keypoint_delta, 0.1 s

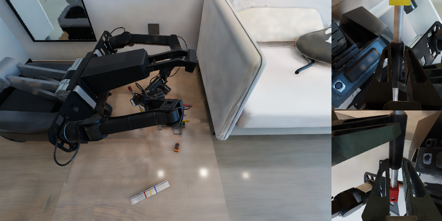R -179 743 674, -48 58 66, -78 6 -62, 15. L -161 781 673, -65 28 -71, 46 -59 -66, 14. Camera 980, 1 79 61, 100 -1 0

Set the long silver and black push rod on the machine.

R500499500489500493512498511 L498500498491507511504490492
